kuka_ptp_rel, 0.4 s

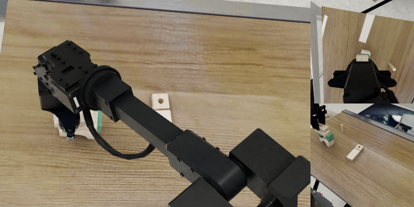R joints 38 15 13 0 61 -59, 264 203 88, 0 0 -100, 99 12 0, 27. Camera 0 185 710, 41 -16 -90, -4 -99 15

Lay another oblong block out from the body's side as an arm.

PTP_REL {A1 -9.13, A2 -7.29, A3 4.85, A4 0.76, A5 1.70, A6 -6.51}
GRIP(20.3)
